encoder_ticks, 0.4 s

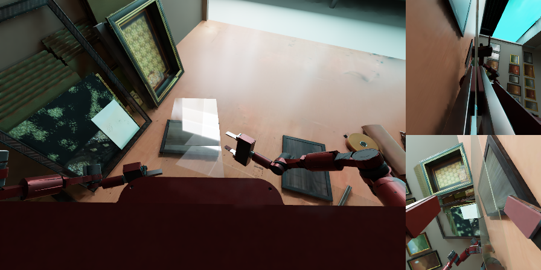R joints 145 -67 -38 59 -91 -46 97, 585 -143 134, 66 72 -21, -30 -1 -95, 92. L joints -122 -57 3 57 -17 56 54, 398 204 133, 27 -96 -8, 22 -2 97, 2. Torso joints 15. Base. Camera 95 0 907, 56 -1 -83, 1 -100 1
3703,1281,1618,2722,1009,1524,3153,92,654,1404,2081,2693,1858,2681,2665,2,15,0,0,2048

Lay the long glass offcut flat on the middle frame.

3703,1281,1618,2722,1009,1524,3153,92,631,1425,2095,2739,1846,2653,2641,0,15,0,0,2048
